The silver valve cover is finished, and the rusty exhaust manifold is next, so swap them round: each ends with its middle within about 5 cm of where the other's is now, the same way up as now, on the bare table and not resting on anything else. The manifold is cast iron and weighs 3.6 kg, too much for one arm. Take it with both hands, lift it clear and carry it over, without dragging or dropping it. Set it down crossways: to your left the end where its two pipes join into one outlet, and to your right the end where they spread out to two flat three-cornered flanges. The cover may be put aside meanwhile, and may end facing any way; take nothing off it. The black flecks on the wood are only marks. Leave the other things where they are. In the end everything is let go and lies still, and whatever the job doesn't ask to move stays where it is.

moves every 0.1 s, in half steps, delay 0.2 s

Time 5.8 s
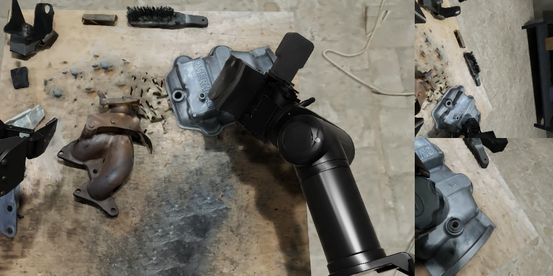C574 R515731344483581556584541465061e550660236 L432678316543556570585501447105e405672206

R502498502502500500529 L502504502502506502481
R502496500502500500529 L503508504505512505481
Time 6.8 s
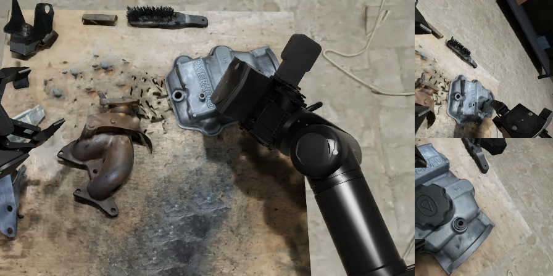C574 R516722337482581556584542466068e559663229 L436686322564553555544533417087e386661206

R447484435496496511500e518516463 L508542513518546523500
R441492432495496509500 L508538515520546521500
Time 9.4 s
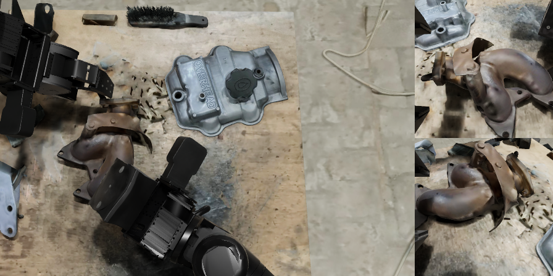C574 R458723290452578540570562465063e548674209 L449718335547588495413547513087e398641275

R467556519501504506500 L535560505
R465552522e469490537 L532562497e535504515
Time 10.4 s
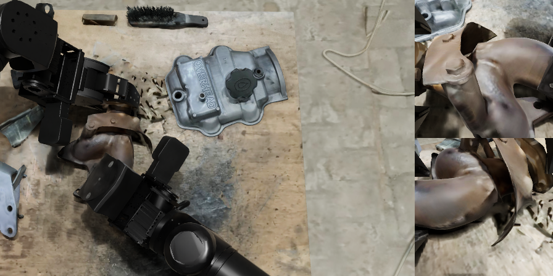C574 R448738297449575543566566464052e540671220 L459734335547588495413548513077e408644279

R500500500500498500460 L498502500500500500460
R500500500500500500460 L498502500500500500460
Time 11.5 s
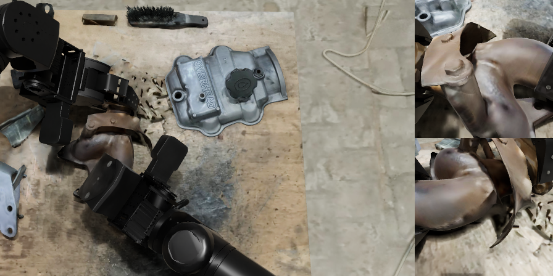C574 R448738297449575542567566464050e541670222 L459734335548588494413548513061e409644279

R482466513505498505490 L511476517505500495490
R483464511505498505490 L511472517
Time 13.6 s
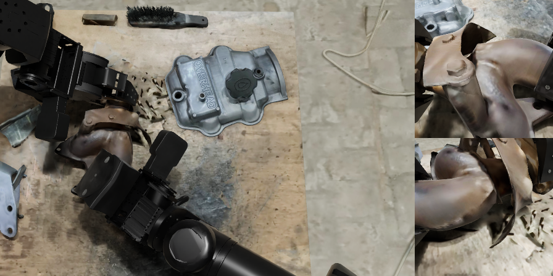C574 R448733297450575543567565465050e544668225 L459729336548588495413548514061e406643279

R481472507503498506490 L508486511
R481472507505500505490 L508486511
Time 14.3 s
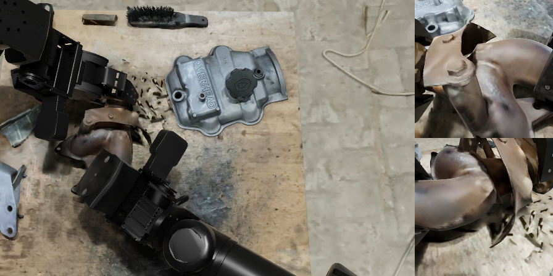C574 R448732298449575543567565465050e545668225 L459728336548588495413548514061e406643279

R481472507503498506490 L508488511
R483470507505498505490 L508484511
R485466506505496507490 L510482511502496498490
R490464504505494507490 L509478509502494498490
R494464499503492506490 L511478506503492495490
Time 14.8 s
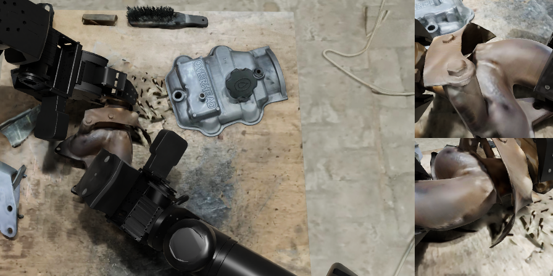C574 R448732298449575543567566465050e545668225 L459728336547588495413548513061e406643278

R497462496503488506490 L513478504503490495490
R504462497503486506490 L513478504501486496490
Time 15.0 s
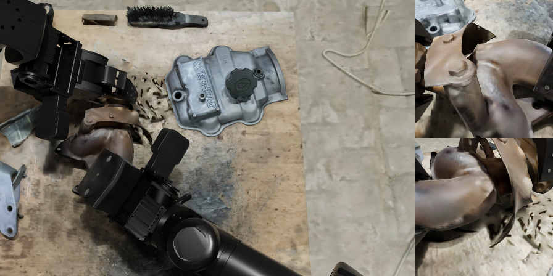C574 R450731297448575542568566467050e547668226 L459727336547588497413548511061e404644277

R510462496503484506490 L515476504503484495490
R511464494505482505490 L514476502503482495490
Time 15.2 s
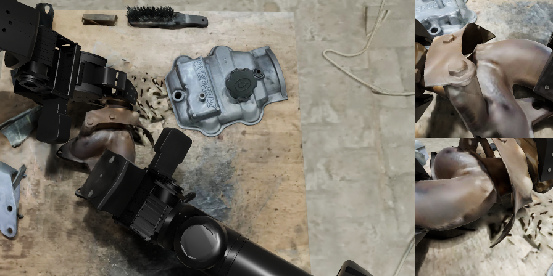C574 R452730296446575539569565470050e550667226 L460726335547588498412547507061e402645275

R517464491505478505490e548476523 L516478497503480495490
R521466491503476506490e550472524 L515478496503478493490e463514461
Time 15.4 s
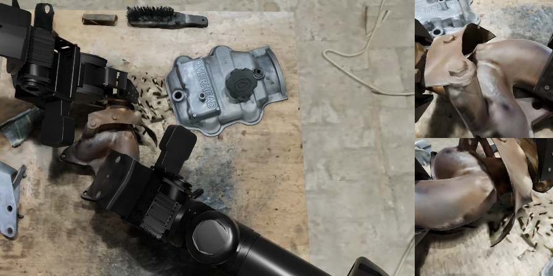C574 R455729294444575535571565475050e556665228 L460724334547588503412547500061e399648270

R525468490503472506490 L515480494501476494490e463512459
R526468488503472508490 L515482492501474496490
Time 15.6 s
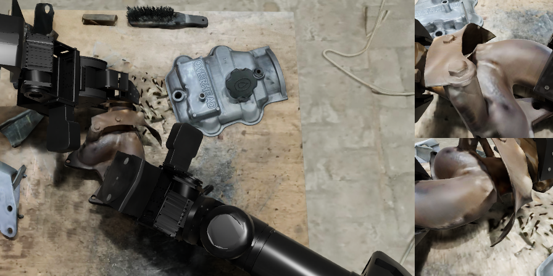C574 R459728293441575530573565481050e561662230 L461724333548588507413548493061e395650266

R528472487503472506490 L516486487504474497490
R526474488503472506490 L512486486504474497490
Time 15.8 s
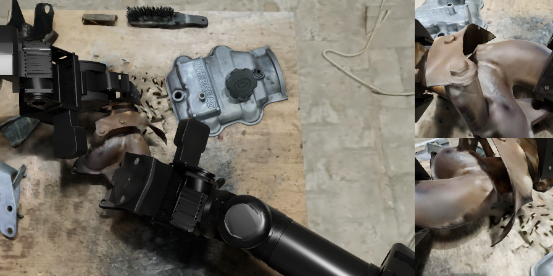C574 R464728291438575524575565488050e565660231 L462723331547588511414548485061e392652261

R525474490503472506490 L512486488502474498490
R527476490503472506490 L512488486501474496490
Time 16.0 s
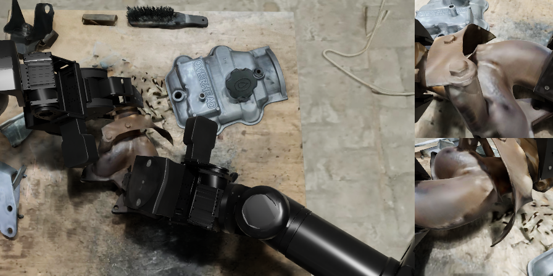C574 R467728290437575520575565493050e568658232 L463723330546588515415548479061e390653258

R527476490503472506490 L512488484501474496490
R527476490501472506490 L511490482502474498490
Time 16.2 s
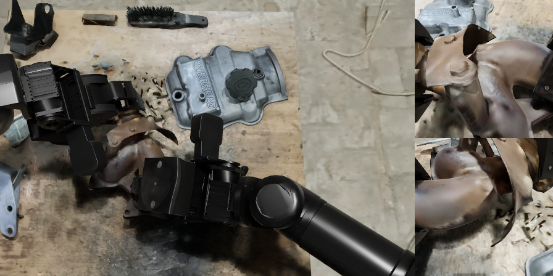C574 R473728288435575513576565502050e571654235 L464723327544587519418548469061e388655252

R527476492501472506490 L512488484504474497490
R527478494501472506490 L514488484504474497490
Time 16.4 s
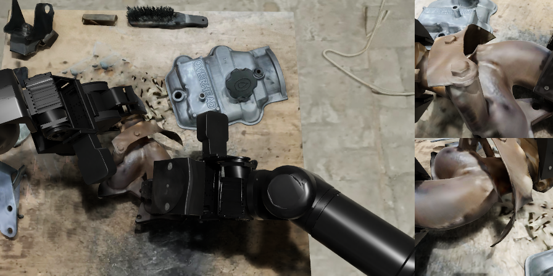C574 R476728287434575508575565508050e573652236 L464723325543588522421548463061e387657248

R527478494501474506490 L513490482504474497490
R527478494501474504490 L513490480504474497490
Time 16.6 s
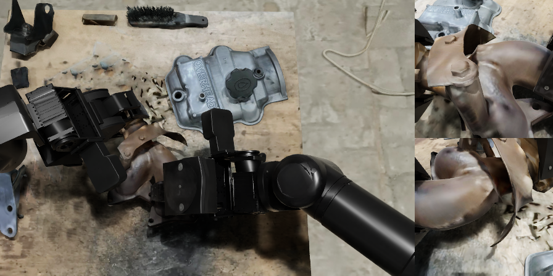C574 R481728286434575502574565515050e574649239 L465723323541587526424549456061e387659243

R525478494501474504490 L513488478502474500490
R526478496501474506490 L511488480502474500490
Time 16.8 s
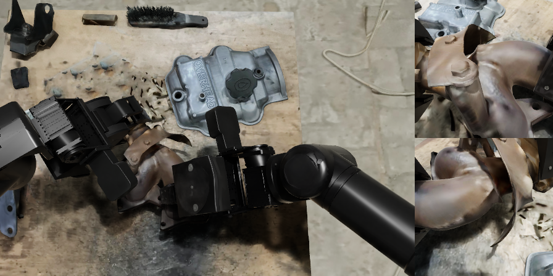C574 R485728285434575496573565522050e574646241 L466723320539587530429549449061e388661239

R526480496501472504490 L513488478504474497490
R525480494499472504490 L512490476504474497490
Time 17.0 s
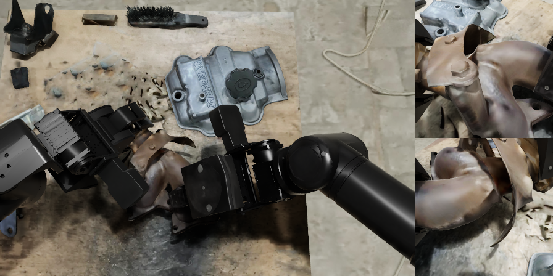C574 R489728284435575490570565528049e574643243 L467723317535587533434548443061e390664234

R523480494499474504490e491480520 L512490476504474499490
R525482494499474504490e492482515 L514490473504474499490
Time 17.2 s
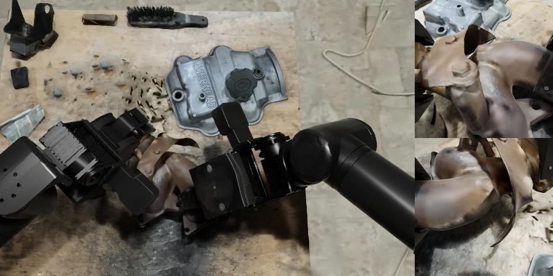C574 R493728283436575483567565536050e574641245 L468723314532587536440549437061e392666229

R525482494499474504490 L514492472502474500490
R525482494499474504490 L516492471502474500490
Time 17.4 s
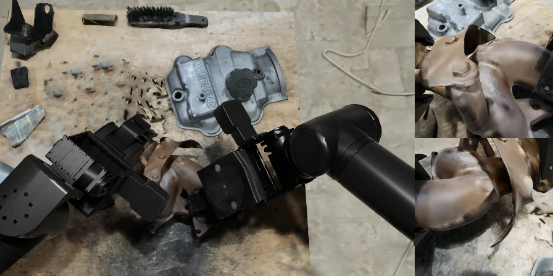C574 R497728282438575478564565542050e573639247 L469723310529587540446549431061e395668225

R526484496498474502490 L516492471504474497490
R525484494498474502490 L515492469504474497490
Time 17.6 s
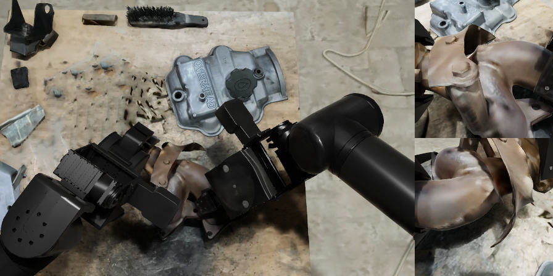C574 R501728281440575472559565547050e572637249 L471723307525587542452549427061e399671220

R524486496499476504490 L515494469504474499490
R526488496499476504490 L517496469502474500490
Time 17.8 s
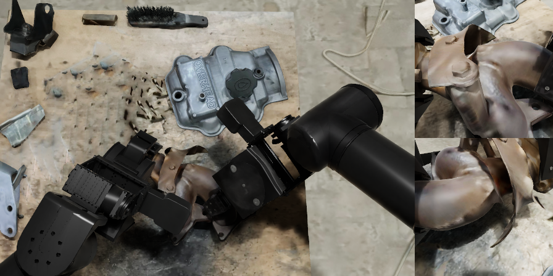C574 R505728281444575466555565553050e571635250 L472723303521587544460549423061e403672215

R526492496498474502490 L519500469502474500490
R526496496498474502490 L519502467502474500490e543508477
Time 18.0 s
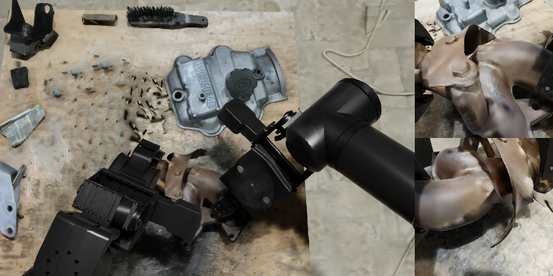C574 R508728280447575461550565558050e570633252 L474723300517587546467549419061e409674211

R524500496498476502490 L519506467502474500490e536506486
R524500496498478502490 L521506468502476500490
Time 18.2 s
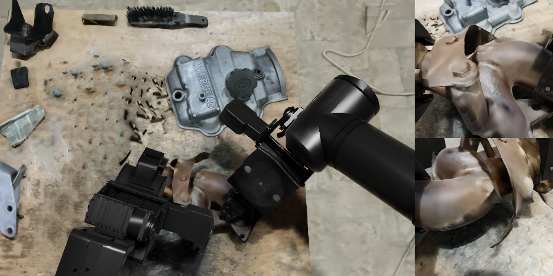C574 R512729279452575455543565563050e568632253 L476724295512587547477549416061e414675208

R520502499498480502490 L520506475504480499490
R516502499498482502490e490510500 L516508475504482501490
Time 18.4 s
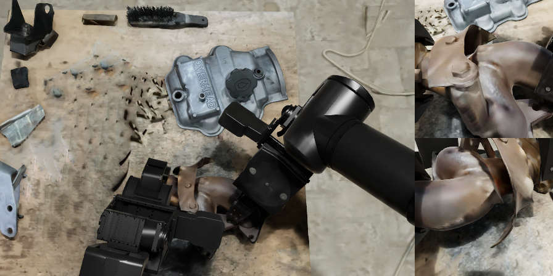C574 R515730279455575452539565565049e567632254 L478725292509587548483548414061e417675206

R512504498498486502490e491514497 L513510480502484502490e520504511
R506506499499490504490 L511510482502486502490e510506525
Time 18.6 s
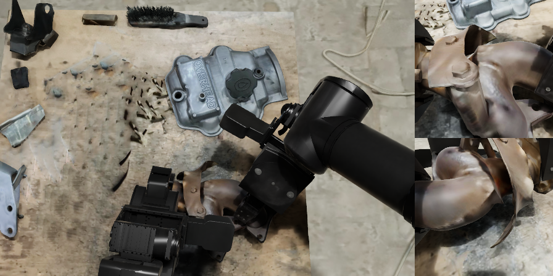C574 R518731279459576449534565569049e566633254 L479727289506587549489549414061e421676204

R504506501498492502490 L512508488504490501490
R506506499498492502490 L513508490504492499490
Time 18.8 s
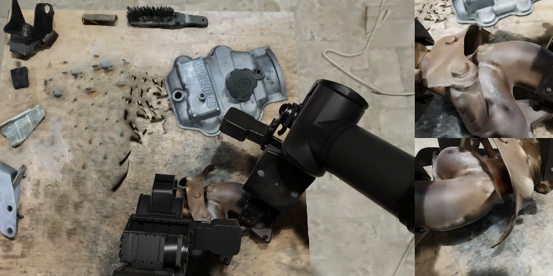C574 R519733278461575447531565570049e565634253 L480729287503588548493548413061e423676205

R502506500496496503490 L507510491502496500490e501504518
R500504498 L503510493e491504530
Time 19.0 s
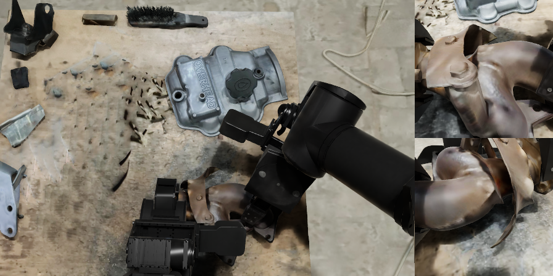C574 R520735278463576446529564571049e564635253 L481730286501587549496549413061e424676206

R498502498498500502490 L502506498502500502490
L504500497
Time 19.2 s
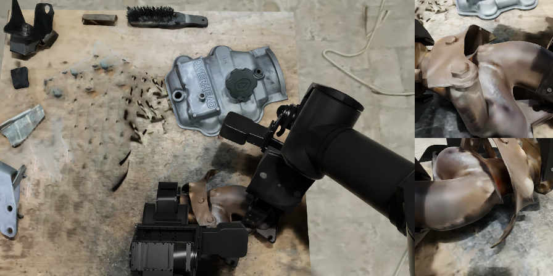C574 R520736277463575445528565571049e563636253 L481732285501588548497548412061e424677208

R498496502 L502500498
R498498502e499512494 L499504496500500502490e490502526
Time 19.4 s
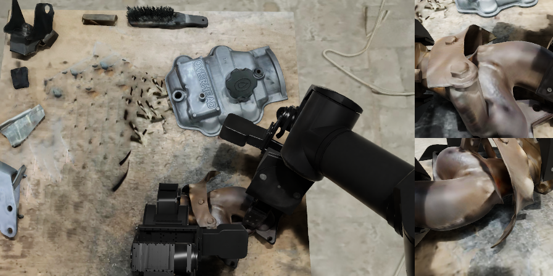C574 R521737277464575445528565571049e563637253 L481733284501588548497548412061e424677209

R500498500e501514492 L497506494e489502530
R498500500 L499506496
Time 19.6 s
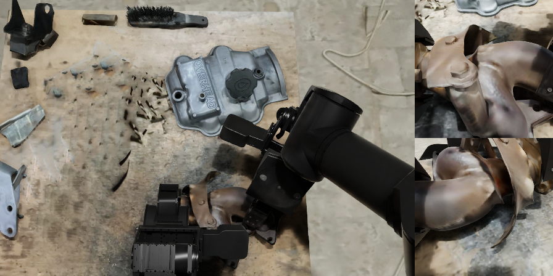C574 R521737277464575445527565571049e563637253 L481733284501588548498548412061e423677211

R500500500498502500490 L499506494
L499502494
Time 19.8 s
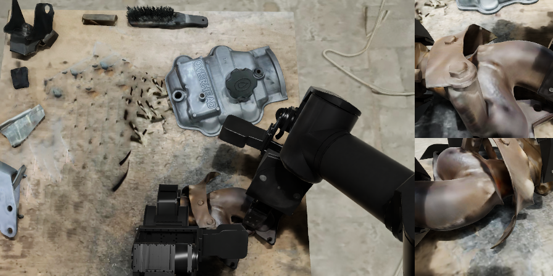C574 R520738277463575445527565571050e563638252 L481734284500588548498548412061e422677213

L501502494
L501502494
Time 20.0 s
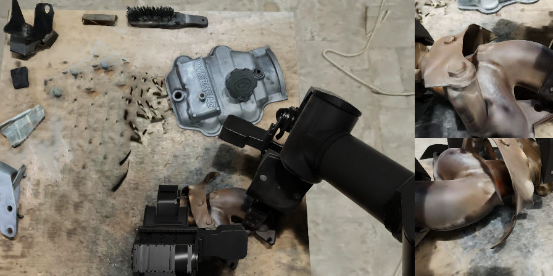C574 R520738277464575445527565571050e562638252 L481734284500588548497548412061e422677213

L501502494
L501502494
L501500494
L501500494
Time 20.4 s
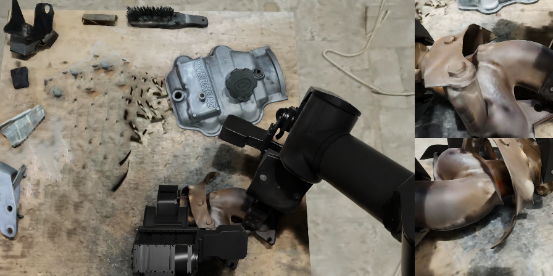C574 R520738277464575445528566570050e562639252 L481734284500588548497548412061e422677213

L501500494
R500498500500500500522 L501500494498502502528
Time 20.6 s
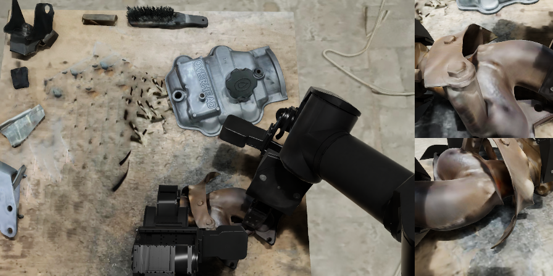C574 R520738277463575445528566570050e562639252 L481734284500588548497548412061e422677213

R500498502500500500522 L501500494498502502528
R503498504500500500518 L501500494498502500524
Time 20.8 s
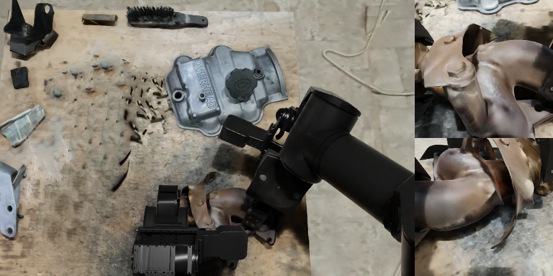C574 R520737277463574444528566570051e562638252 L481734284500588548497548413063e422677213

R502500502502500500506 L503502491498502500509
R506490509 L498492486
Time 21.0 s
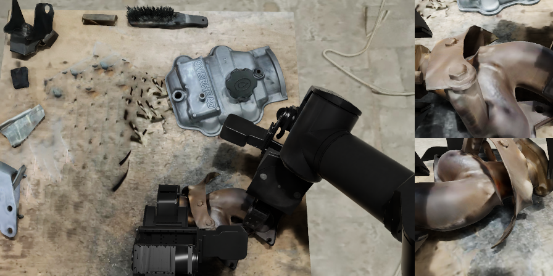C574 R521737277463574444528566569069e562638252 L480733284499587549497549413087e422677213

R511480519 L493484481e483498505
R520456539502504500500 L477466471e465494497
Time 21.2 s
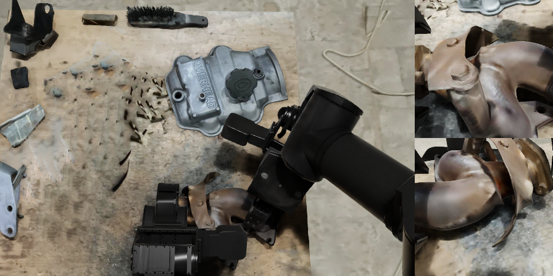C574 R521735278463574444528566569070e563637253 L479732284499587549496549413088e421677213

R529440556504508499500 L468448467
R525444567510526496518 L451444469
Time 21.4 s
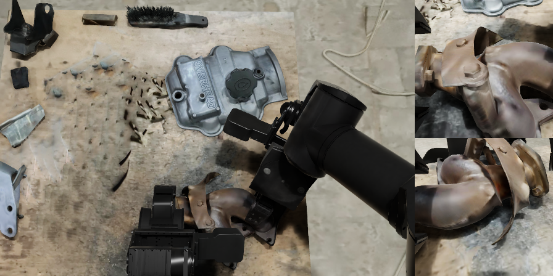C574 R522732280462574444529567569070e564635253 L477729282499587549496549413088e418676213

R513454567513542494518e541484491 L435446476
R501466557515548494513e544498481 L423458498
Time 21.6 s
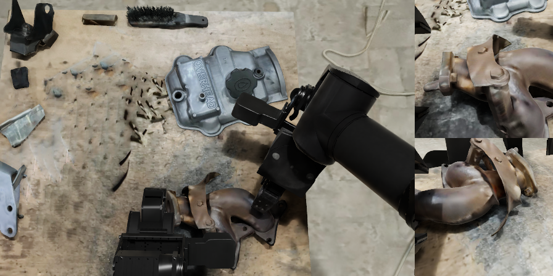C574 R525726287458576450536565567075e566632254 L472723280499587549496549413088e412675212

R486474551516550497500 L417470511e420468496
R485480543514550498500 L412476520e419460499
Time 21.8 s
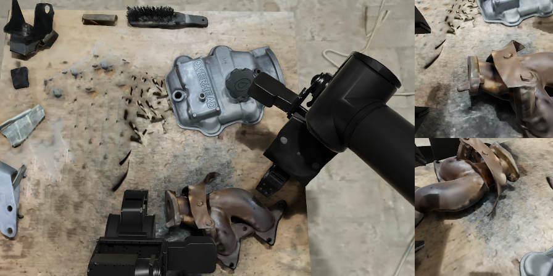C574 R526722295452580466553558561088e572631252 L462718280500587549496549413088e402671212

R487482545514552498500 L412478520
R487482543514552498500 L413476524
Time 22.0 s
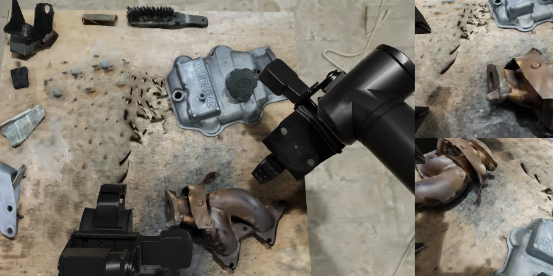C574 R525720299449582476563555555088e575632250 L455716282500587548496548413088e395668213

R487482543514552500500 L413476524
R487482543514552500500 L413478524e422430504
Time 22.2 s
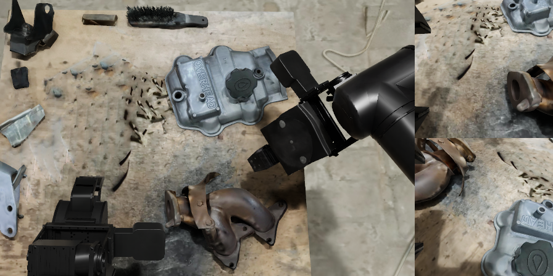C574 R524718305447585494576550542088e578636245 L443713286500587549496548413088e384661216

R488484542512554498500 L413478524e426422495
R488486540512552498500 L418480519
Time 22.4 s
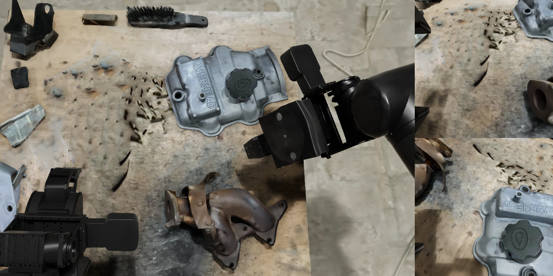C574 R524717309448585505582548532088e579640242 L436711288500587549496549413088e378655216

R488486542514552498500 L424480520
R490488540514554498500 L447486512
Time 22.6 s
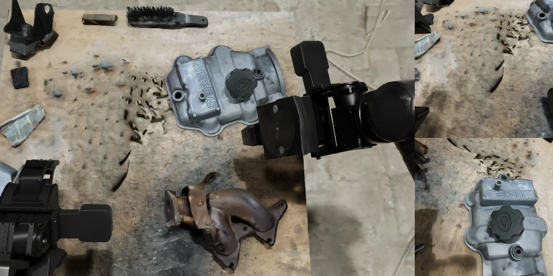C574 R523714315453586522588545514088e579647236 L425709292500587549496548413088e369645216

R488488536514554498500 L463490508
R484490537512552498500 L484498499
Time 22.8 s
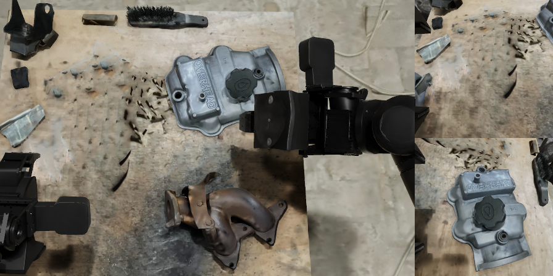C574 R523713320461585536591542498088e578653230 L420707294500587549496549413088e366640215

R480490538512550498500 L495502495
R480504542512544496500e440544481 L503504491
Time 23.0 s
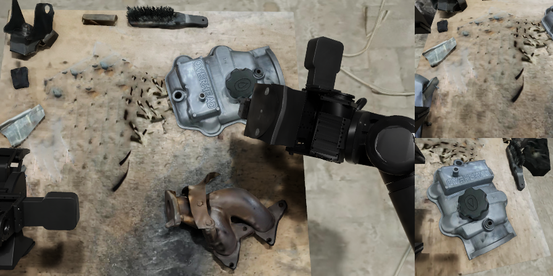C574 R522712324468584544590542486088e576657227 L419707294499587549496549413088e365639215

R476518542510536498500e437534496 L503506491
R479528532504522499500 L503506491
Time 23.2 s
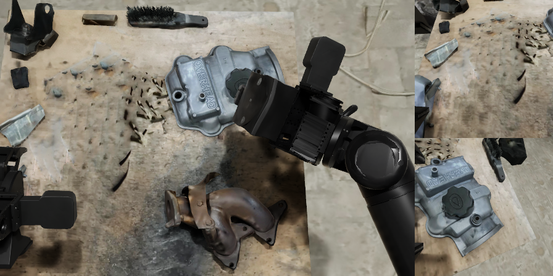C574 R521711329477582553587541473088e571661225 L419707294499587549496549413088e365639215

R489534522500508500500 L503506491
R496520511 L503506491e504506489
